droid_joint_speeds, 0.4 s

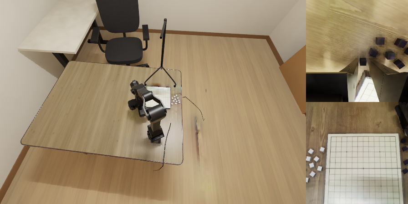R joints 30 89 46 -46 0 -80, 208 117 15, 0 0 -100, 94 34 0, 17. Camera -199 3 865, 48 4 -88, 9 -100 0

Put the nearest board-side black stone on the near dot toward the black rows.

[-0.01, -0.02, 0.03, -0.05, 0.00, -0.01, 0.96]
